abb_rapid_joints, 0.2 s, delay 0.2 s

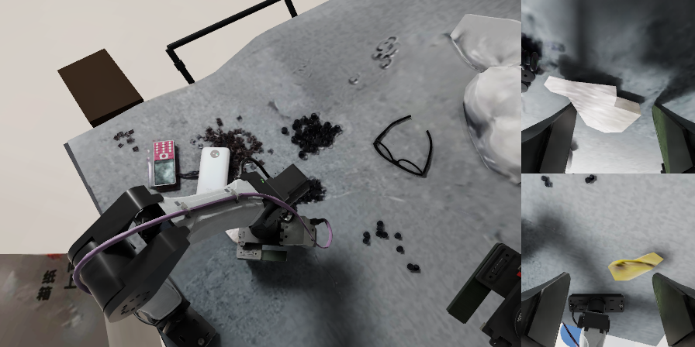R joints -11 86 111 -88 -5 -10, 274 -223 313, 46 -1 -89, 0 -100 1, 87. L joints -11 91 47 -43 4 47, 228 149 14, 3 -9 -100, -85 -53 2, 79. Camera 69 -4 814, 34 26 -90, 62 -79 0
T_ROB_R: MoveAbsJ [-11.0,85.8,110.7,-88.0,-4.8,-10.1], vmax, fine, tool0;
T_ROB_R: g_MoveTo 87.0;
T_ROB_L: MoveAbsJ [-10.9,90.9,46.7,-43.1,4.4,46.6], vmax, fine, tool0;
T_ROB_L: g_MoveTo 78.5;

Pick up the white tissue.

T_ROB_L: MoveAbsJ [-10.6,91.1,46.9,-42.8,4.2,46.5], vmax, fine, tool0;
T_ROB_L: g_MoveTo 72.2;
